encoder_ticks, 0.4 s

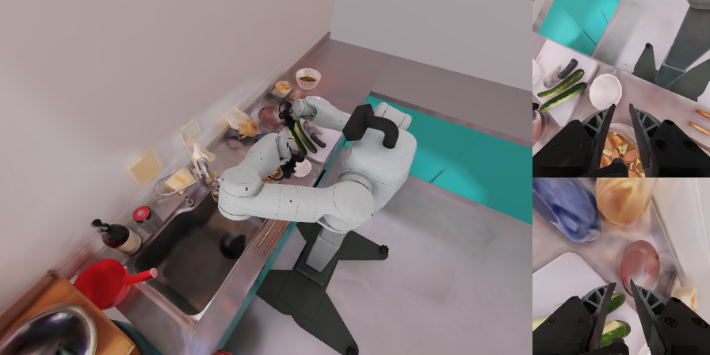R joints -80 -50 82 -102 -47 51 61, 509 -371 88, 59 -21 -78, 56 -58 58, 30. L joints -13 -58 27 -116 -26 4 -43, 264 -62 146, -17 -45 -88, -47 82 -33, 29. Camera 24 552 993, 31 -48 -82, -84 -54 -1
1143,1475,2986,886,1517,2623,2739,30,1896,1385,2359,725,1750,2090,1560,29

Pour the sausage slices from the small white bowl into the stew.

done
